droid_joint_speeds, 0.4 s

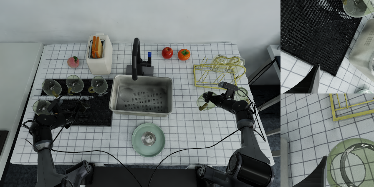R joints -22 85 -53 40 35 -32, 366 -351 136, 59 15 -80, -16 -94 -30, 83. L joints 30 64 -45 -37 59 5, 259 316 175, 50 -29 -82, 47 -70 53, 100. Camera 9 -1 937, 42 3 -91, 3 -100 -2

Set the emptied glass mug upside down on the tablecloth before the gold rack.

[-0.07, 0.13, 0.03, 0.22, -0.13, -0.63, 0.57, 0.29, 0.05, -0.01, 0.07, -0.15, 0.41, 0.00]
